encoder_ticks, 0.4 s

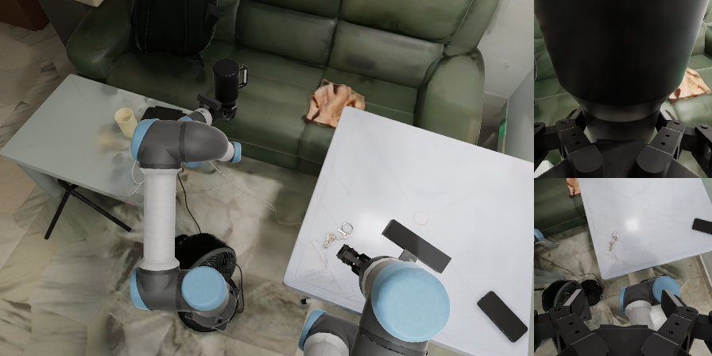R joints -181 -132 63 -43 -90 17, 44 -117 945, 37 0 -93, -27 -96 -11, 85. L joints -163 -34 96 -212 -115 17, 737 507 323, 87 -17 -46, -22 -98 -4, 72. Camera -197 -6 1645, 45 16 -88, 34 -94 0
-6,546,2766,1558,1025,2237,85,193,1657,3143,-358,741,2236,72

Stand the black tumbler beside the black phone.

-6,546,2766,1558,1025,2237,85,47,1525,3269,-316,672,2289,48
